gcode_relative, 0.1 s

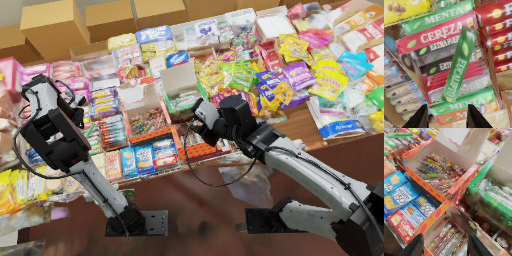R 279 28 306, 46 69 -56, 85 -52 6, 36. L 360 499 162, 0 4 -100, -9 -100 -4, 32. Camera -44 38 922, 45 1 -89, -2 -100 -2

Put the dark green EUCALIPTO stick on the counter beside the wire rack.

T1 G91 G1 X0.0 Y0.0 Z0.0 A0.0 B0.0 C0.0 S35.9
T2 G91 G1 X6.4 Y-4.3 Z-3.1 A0.0 B0.0 C-1.6 S32.3
